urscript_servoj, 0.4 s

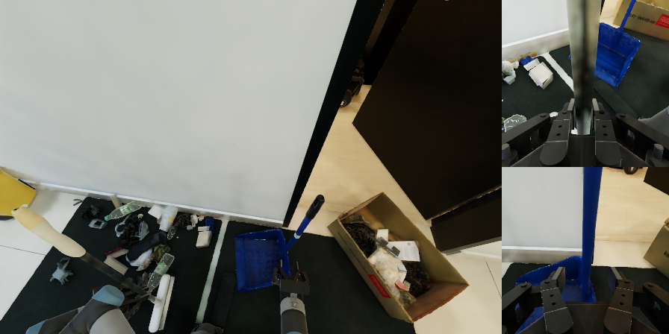R joints -165 -124 147 -168 -100 7, 342 -62 321, 82 5 -58, 6 -100 0, 52. L joints -115 -106 120 -76 -136 114, 150 477 300, 51 -60 -61, -65 -74 19, 18. Camera 214 42 1198, 54 12 -83, 18 -98 -3
servoj([-2.8772, -2.1562, 2.5743, -2.9377, -1.7414, 0.1226]) # right
rq_move(99) # right
servoj([-2.0009, -1.8479, 2.0970, -1.3196, -2.3677, 1.9871]) # left
rq_move(202) # left

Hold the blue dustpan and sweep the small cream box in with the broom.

servoj([-2.9071, -2.1420, 2.5772, -2.9802, -1.7192, 0.1028]) # right
servoj([-2.0224, -1.8529, 2.1000, -1.3395, -2.3764, 1.9714]) # left
rq_move(255) # left
